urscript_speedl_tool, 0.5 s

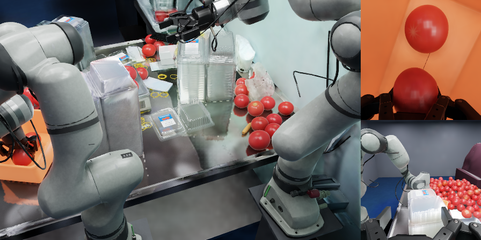R -59 513 969, -93 21 -30, -30 1 95, 88. L -594 953 824, 0 100 -1, 97 0 22, 64. Camera 1007, 0 68 74, 100 0 0

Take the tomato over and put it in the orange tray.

speedl(in_tool([0.000, 0.000, 0.000, 0.00, 0.00, 0.00]), a=5) # right
rq_move(0) # right
speedl(in_tool([0.000, 0.001, 0.025, 0.00, 0.00, 0.00]), a=5) # left
rq_move(186) # left
